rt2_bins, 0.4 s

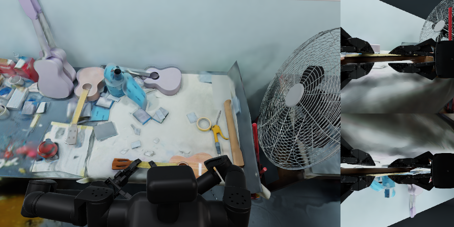R 289 104 55, 79 59 -15, 20 -2 98, 24. L 296 174 53, 76 -64 -16, -20 2 -98, 24. Camera -44 1 1249, 49 0 -87, 3 -100 1

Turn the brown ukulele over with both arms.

0 128 128 144 128 136 130 255 128 128 144 128 134 128 254
